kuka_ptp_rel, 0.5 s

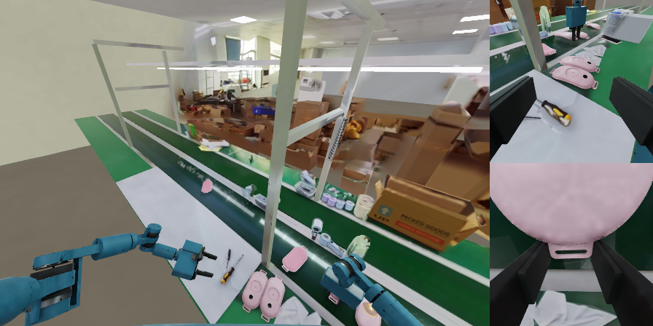R joints 115 -82 61 68 19 -86 -114, 404 -413 34, 1 1 -100, -67 -74 -1, 38. L joints -127 -73 165 -42 -142 57 123, 474 139 169, -8 -93 -36, -100 8 0, 68. Torso joints 420. Base. Camera 53 -4 949, 87 0 -50, 0 -100 1

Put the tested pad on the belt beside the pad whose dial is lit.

R: PTP_REL {A1 -0.55, A2 0.02, A3 -0.09, A4 -3.04, A5 -0.30, A6 3.30, A7 -0.53}
R: GRIP(0.0)
L: GRIP(67.4)
